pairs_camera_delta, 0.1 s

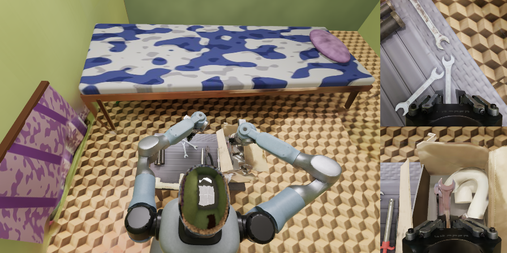R 271 116 1271, -5 31 95, 100 2 4, 8. L -5 96 1425, -18 46 87, 57 -67 48, 23. Camera 1278, 1 -57 -82

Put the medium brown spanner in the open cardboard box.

R: position x=+1 y=+12 z=+27 rotation rx=-2.4 ry=+0.3 rz=+0.4 grip=-8 | L: position x=+0 y=+0 z=+0 rotation rx=+0.0 ry=+0.0 rz=-0.1 grip=+1
